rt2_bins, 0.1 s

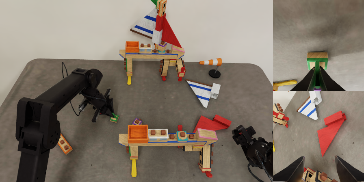R 274 -320 181, 78 4 -62, -47 -61 -64, 44. L 440 116 35, -11 -48 -87, 96 -27 3, 6. Camera 6 11 716, 65 0 -76, 2 -100 1

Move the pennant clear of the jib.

0 128 128 128 128 128 128 124 128 128 128 128 128 128 255
